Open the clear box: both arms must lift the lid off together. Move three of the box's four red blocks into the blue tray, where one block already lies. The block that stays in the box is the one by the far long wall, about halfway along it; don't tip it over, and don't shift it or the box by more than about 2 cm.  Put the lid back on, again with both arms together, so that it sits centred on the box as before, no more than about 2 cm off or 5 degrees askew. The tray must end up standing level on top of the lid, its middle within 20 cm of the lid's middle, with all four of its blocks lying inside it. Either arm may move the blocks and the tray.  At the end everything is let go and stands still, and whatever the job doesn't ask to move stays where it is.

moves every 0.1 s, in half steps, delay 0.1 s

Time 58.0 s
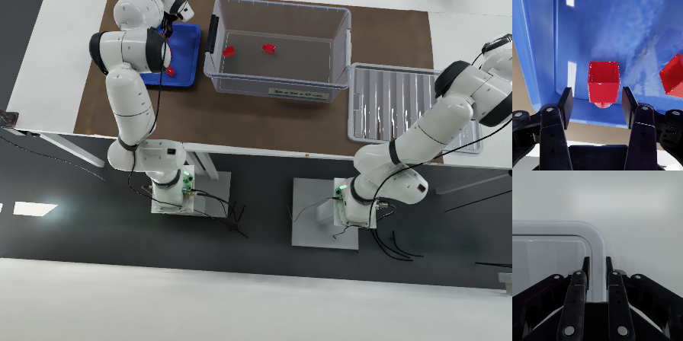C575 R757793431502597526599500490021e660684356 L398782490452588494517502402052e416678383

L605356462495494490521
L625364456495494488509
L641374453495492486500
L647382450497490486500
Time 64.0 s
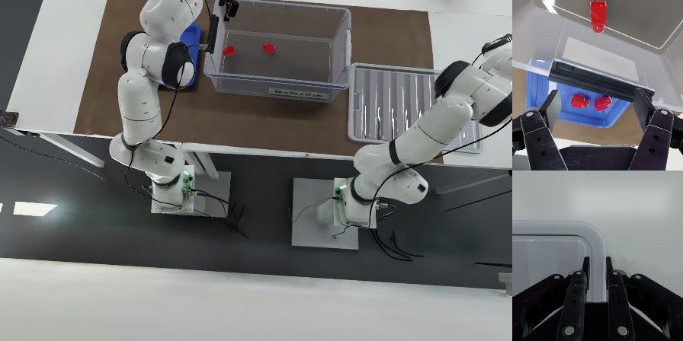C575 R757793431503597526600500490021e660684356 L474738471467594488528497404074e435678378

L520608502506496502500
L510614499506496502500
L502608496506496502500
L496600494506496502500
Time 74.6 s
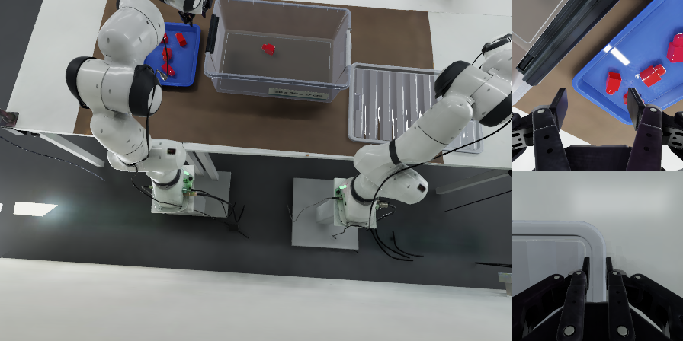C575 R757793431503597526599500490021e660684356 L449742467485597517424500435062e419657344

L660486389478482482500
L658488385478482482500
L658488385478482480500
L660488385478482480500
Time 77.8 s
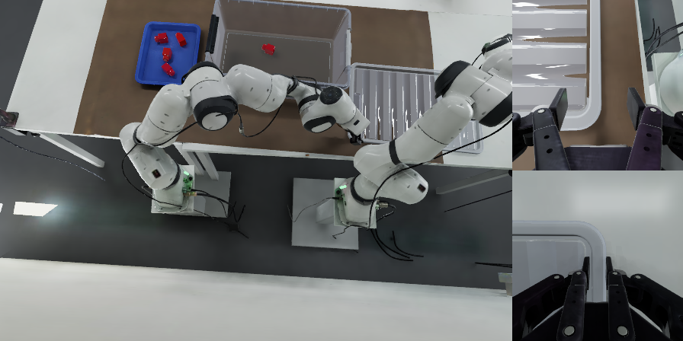C575 R757793431503597526599500490021e660684356 L616784362558581493489500401062e471689356

L525550508
L521530510
L519518511
L519508509
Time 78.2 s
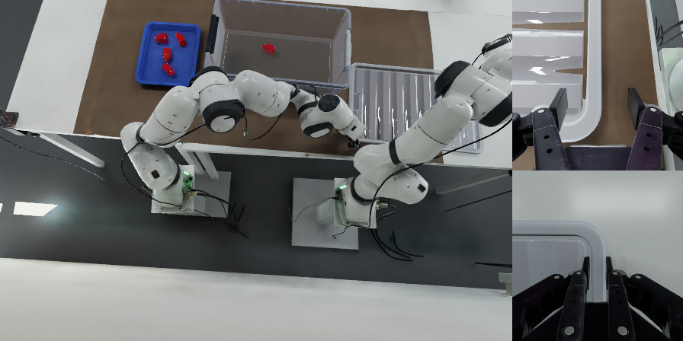C575 R757793431503597526599500490021e660684356 L617792362558581493489499401062e475694356

L519502509
L519498507
L517496507
L517494507
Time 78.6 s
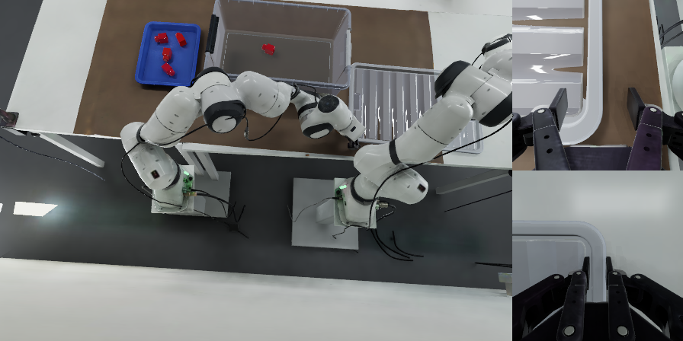C575 R757793431503597526599500490021e660684356 L617793362558581493489499401062e476695356

L517494509
L517494509
L517494509
L517494509
L517494507
L514496505
L510498503
L506498502
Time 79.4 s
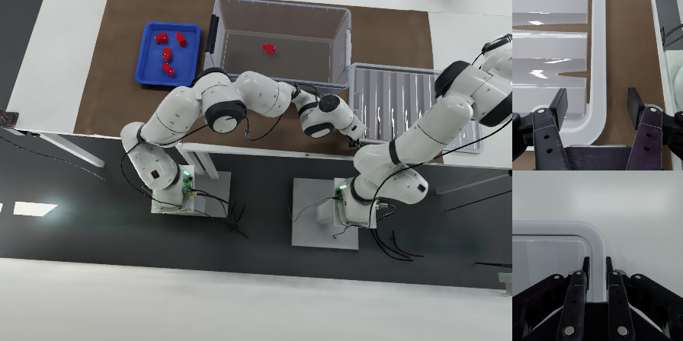C575 R757793431503597526599500490021e660684356 L618793363559581493490499401062e476696357

L504498502
L504498500
L504498500
L504498500
L504498500
L504498502
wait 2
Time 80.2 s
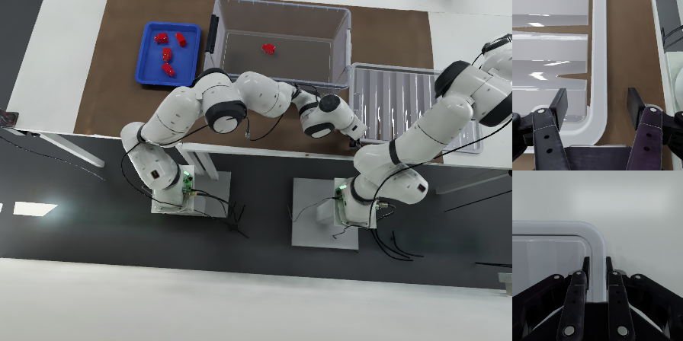C575 R757793431503597526599500490021e660684356 L619792363559580493490499401062e476697357

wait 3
L500500498
L498502498
L498504498
L498506498
L498506498
L500504498
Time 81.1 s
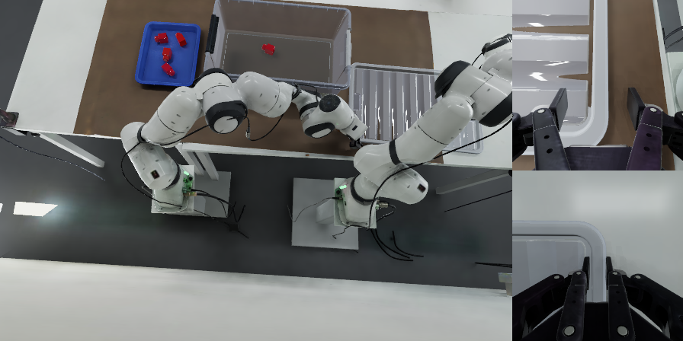C575 R757793431503597526599500490021e660684356 L619793363559580493490499401062e476697357

hold
hold
hold
L500500500500500500460
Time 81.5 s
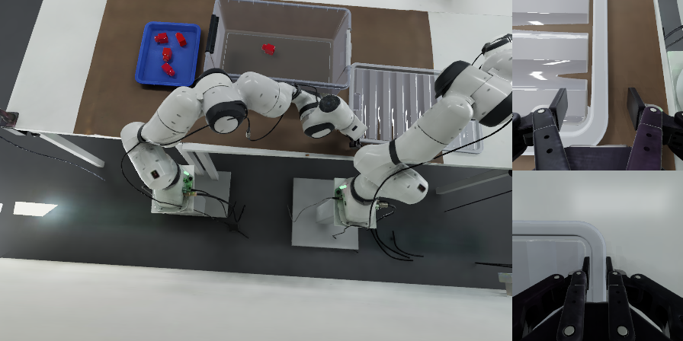C575 R757793431503597526599500490021e660684356 L619793363559580493490499401062e477697357

L500502500500500500460
L500502500500500500460
L500502500500500500460
L500500500500500500470
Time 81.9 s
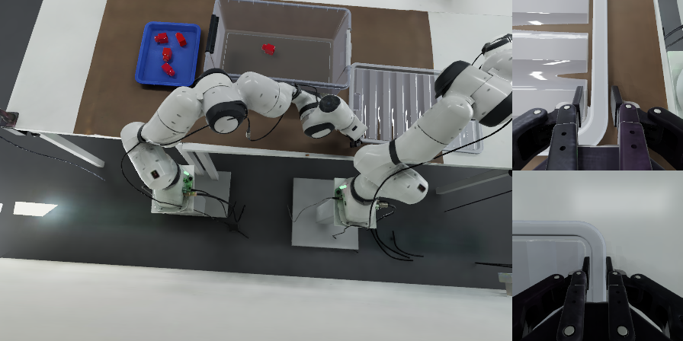C575 R757793431503597526599500490021e660684356 L619793363559580493490499401025e477697357

L500500500500500500479
L498500500500500500480
L498500500500500500480
L498500500
L498500500
R500496500 L498498502502500500490
R500494500502500502490 L498494502
R500478500 L498480502504500502490
R500462500506500504490 L498466502506500502490
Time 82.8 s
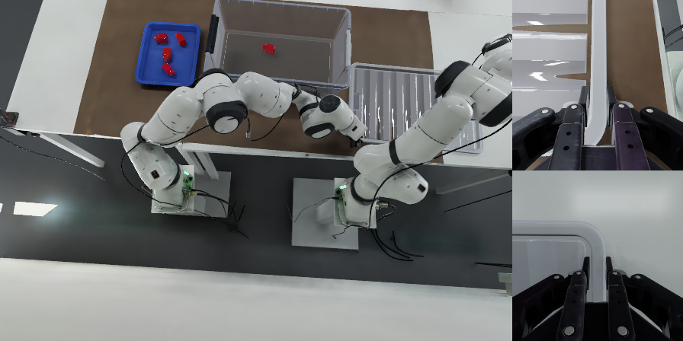C575 R757793431502597526599500490021e660684356 L619793362559580493490499401020e477697357

R500434502506500504490 L498436502506500504490
R500406502506500502490 L498408504508500503490
R500374504506500502490 L496372506506500502490
R498356500 L493350509506500502490
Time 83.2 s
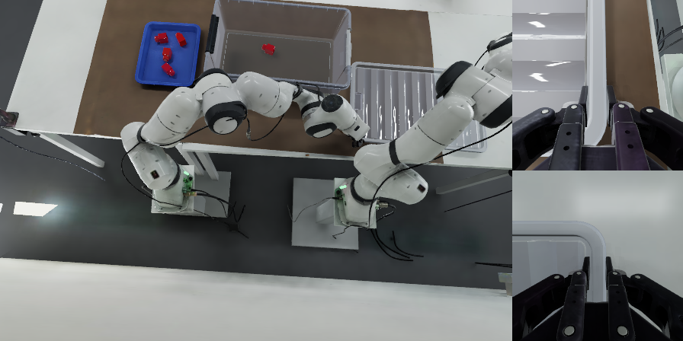C575 R757787431501596528600502490021e660682354 L620789362558581494489500401020e476695356

R498346496 L490336507
R497344492 L488332505
R497350490 L488336505
R497356490 L488344505
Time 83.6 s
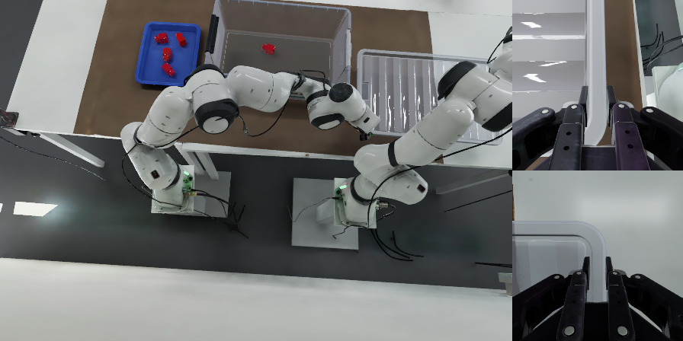C575 R757762432501595530600502491021e657676349 L620765362558582496489503401020e470686353

R495370490 L486358505
R493382492 L485368507
R478402498 L469390512
R462418505 L453404520
